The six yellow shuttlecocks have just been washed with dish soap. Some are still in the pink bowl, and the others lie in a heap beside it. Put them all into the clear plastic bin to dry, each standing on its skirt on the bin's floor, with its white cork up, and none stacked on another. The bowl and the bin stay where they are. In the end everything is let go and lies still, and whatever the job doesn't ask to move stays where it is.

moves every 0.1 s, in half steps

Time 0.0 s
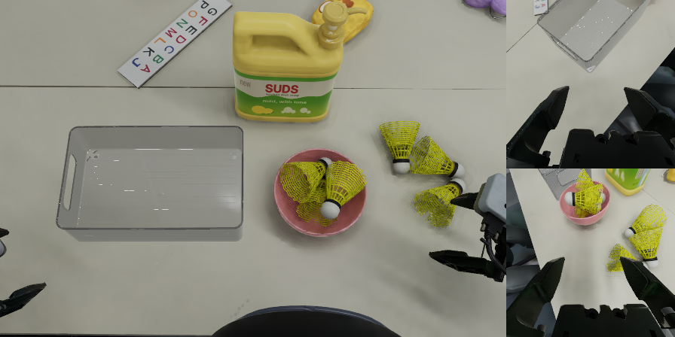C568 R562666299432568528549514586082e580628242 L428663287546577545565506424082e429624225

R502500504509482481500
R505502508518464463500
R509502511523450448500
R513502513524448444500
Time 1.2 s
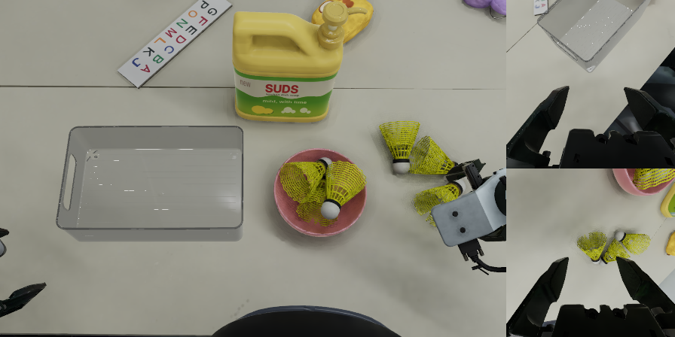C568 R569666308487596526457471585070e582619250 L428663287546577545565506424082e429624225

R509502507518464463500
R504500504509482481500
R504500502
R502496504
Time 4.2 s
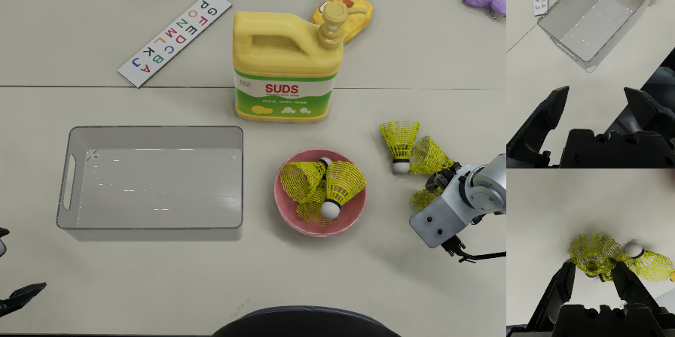C568 R569681314495597522438479576046e573622261 L428663287546577545565506424082e428622225

R500500500500500500494
R497486490500500500494 L520494501487508489494
R495472480500500500504 L540490499476516478494
R472448468504494504500 L574482501466520468487
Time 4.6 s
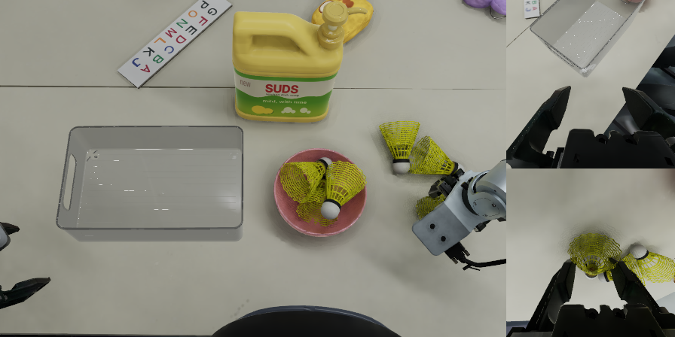C568 R569679310496598520438482576046e576621257 L432661288554576536560496420074e427620229

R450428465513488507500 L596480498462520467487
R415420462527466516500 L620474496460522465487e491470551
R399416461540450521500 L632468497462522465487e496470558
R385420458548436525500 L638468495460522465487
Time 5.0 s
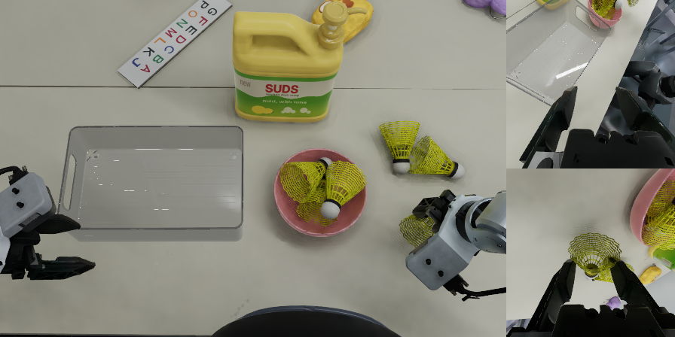C568 R558669301483594530427468560043e583619246 L452654290571569513545469416054e426616239

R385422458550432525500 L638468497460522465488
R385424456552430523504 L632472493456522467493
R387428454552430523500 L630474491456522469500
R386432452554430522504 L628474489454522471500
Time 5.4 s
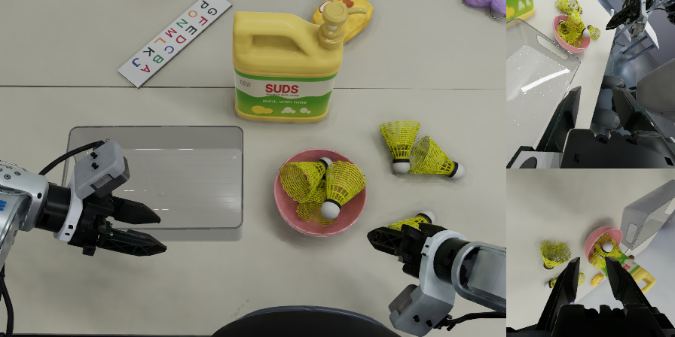C568 R538659292454579541418445515035e586616238 L476647291584552489524445420045e430619252

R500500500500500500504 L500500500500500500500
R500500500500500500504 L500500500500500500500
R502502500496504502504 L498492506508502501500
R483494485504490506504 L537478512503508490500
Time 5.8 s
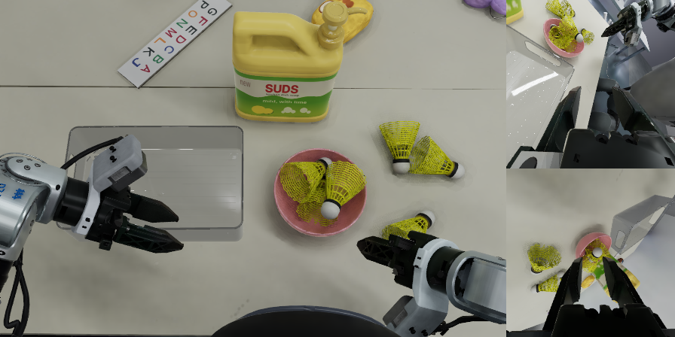C568 R536658291451577541419443510027e586616237 L479647291585550487522443421045e431620255

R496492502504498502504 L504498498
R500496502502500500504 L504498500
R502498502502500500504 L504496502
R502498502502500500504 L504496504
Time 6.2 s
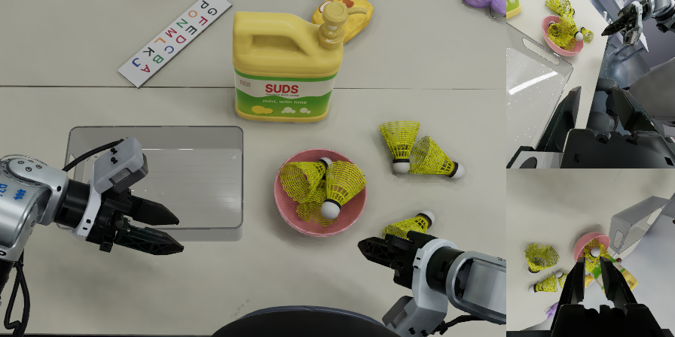C568 R535658291450577541419442509019e586616237 L479647291585550486522442422045e431620255

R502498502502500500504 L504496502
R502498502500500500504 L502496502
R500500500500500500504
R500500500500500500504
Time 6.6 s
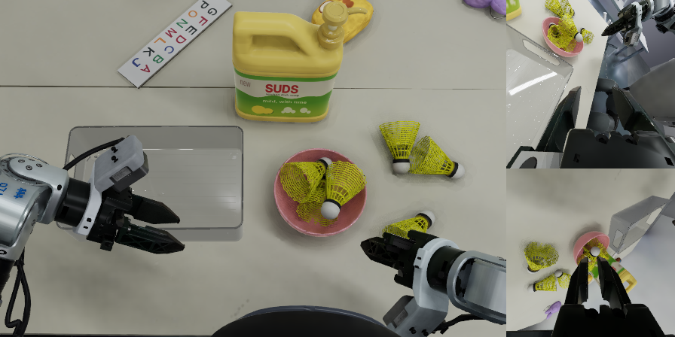C568 R535657291450576541419442509011e586616236 L479647291586550486521442422045e431620255

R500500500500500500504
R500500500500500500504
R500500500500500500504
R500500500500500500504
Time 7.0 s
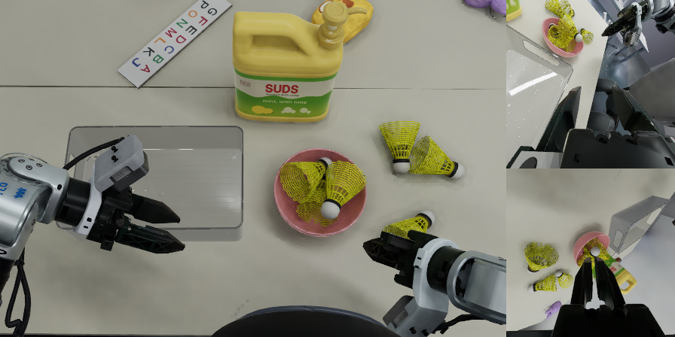C568 R535657291450576541419442509003e586616236 L479647291586550486521442421045e431620255

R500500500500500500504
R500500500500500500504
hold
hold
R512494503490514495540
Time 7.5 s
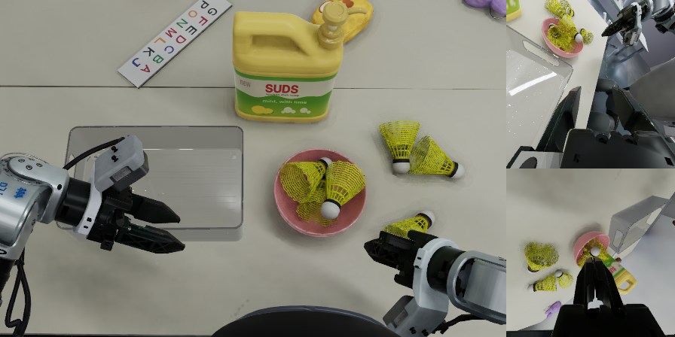C568 R536657291451577542418443510006e586616237 L479647291586550486521442421045e431620255

R524488504481526491540
R551502513467540486540
R571522519457550485538
R588542528453556481525
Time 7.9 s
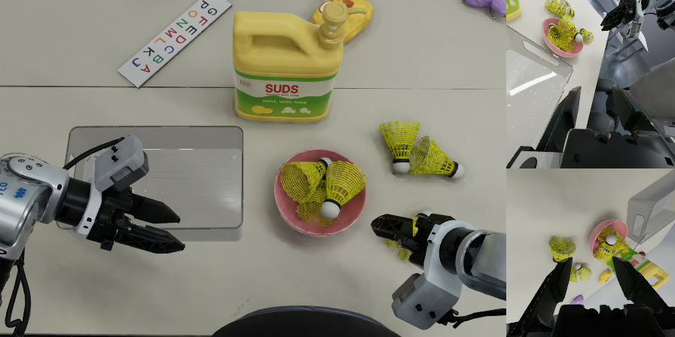C568 R543657294466586539418453533058e586614239 L479647291586550486521442421045e431620255

R592554530451558481511
R570556523451558481500
R549556513449560479500
R524538500465538486500
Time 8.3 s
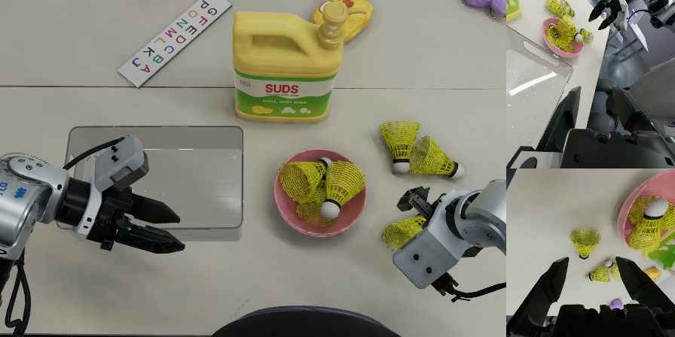C568 R555665299488597519434478572069e582618248 L479647291586550486521442421045e431620255

R516520497483520491500
R510506495494506496500
hold
hold
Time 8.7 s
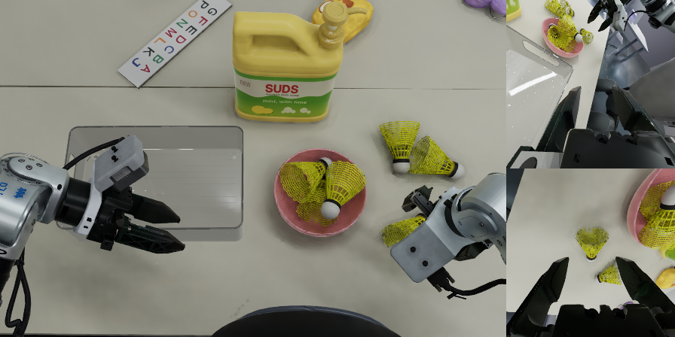C568 R557667299492599514438484577069e581619250 L479647291586550486521442421045e431620255

hold
hold
R496524506492496501508
R495548512482494501508
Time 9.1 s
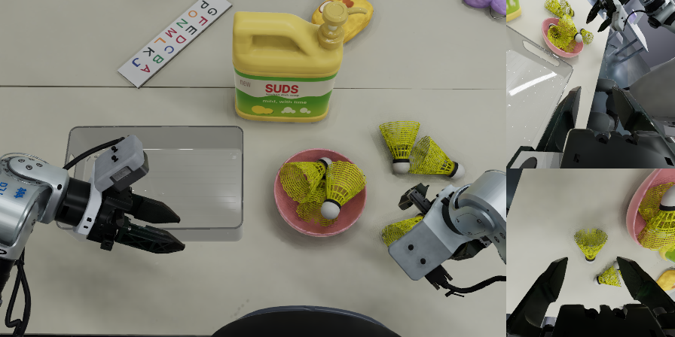C568 R556669300490599512437485576074e580620251 L479647291586550486521442421045e431620255

R497562512484494501505
R504564504492498497500
R506554500
R502542502e493504509 Le496484500
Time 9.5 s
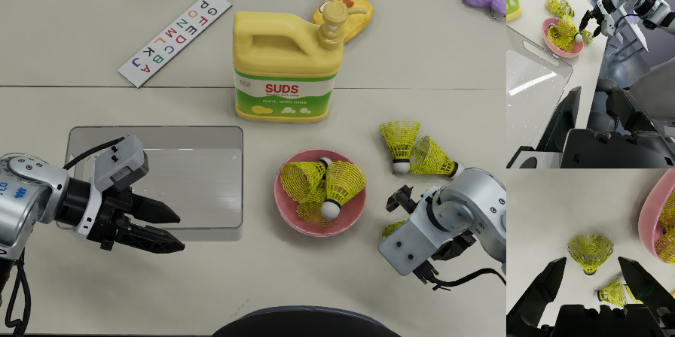C568 R555679301490599507436489576076e576623255 L479646291586550486521442421045e431620255

R502530502e495498508 Le494482500
R504524500
R502514498498502500494
R498506500500500500494
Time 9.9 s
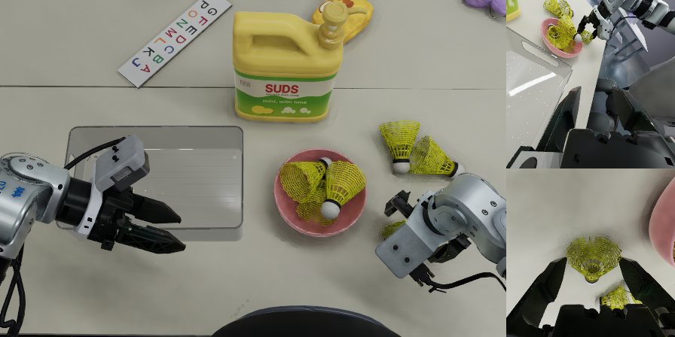C568 R556682301491599506436490576073e576624256 L479646291586550486521442421045e431618255

R500502502500500500487
R498502502500498500487
R500500502500498500487
R500500500500498500487
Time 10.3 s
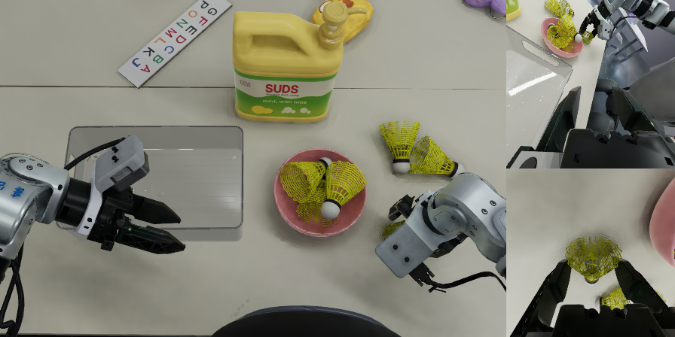C568 R556682301491599506436490576055e575624256 L479647291586550486521442421045e431618255

R500500500502500500487
R500500500500500500487
R502500500500500500487
R502500500500500500487
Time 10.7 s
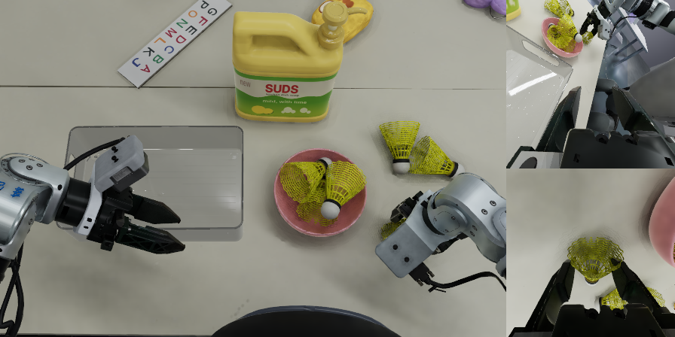C568 R556682301491599506436489576048e575624256 L479647291586550486521442421045e431618255

R500500500500500500494
R500500500500500500494
R500486500500500500494 L506500504
R500472500500500500504 L513498507498500498500
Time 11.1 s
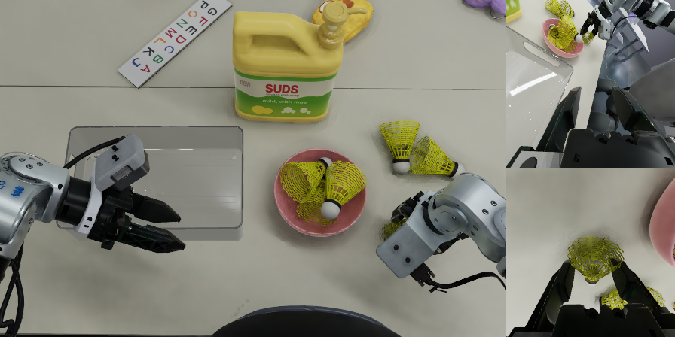C568 R556682301492599506435490576048e576623256 L480646291586550486521442421045e431618256

R486450501510484497500 L525496512496500494500
R476434504522470493500 L533498516491500489500
R454428501533448488500 L537496520489500489500
R436432502539436485500 L538496524487498489500e524504534
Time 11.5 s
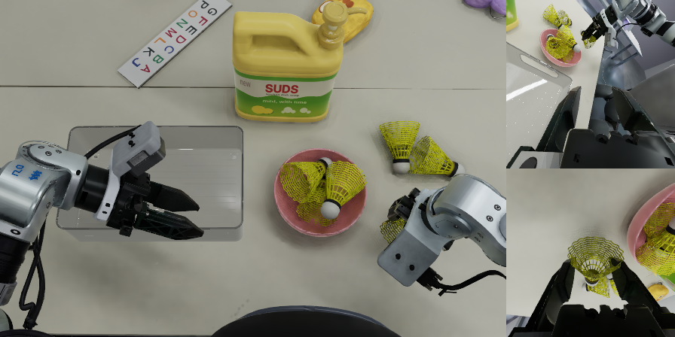C568 R552671301494598517421485559048e579619255 L486645295589544485517439423045e434620261

R426438501543430483500 L538496524487500489500
R420440501545428483500 L540496523487500487500
R418444502547426481500 L544496523489500487500
R418448500547426481500 L542494523489500487500
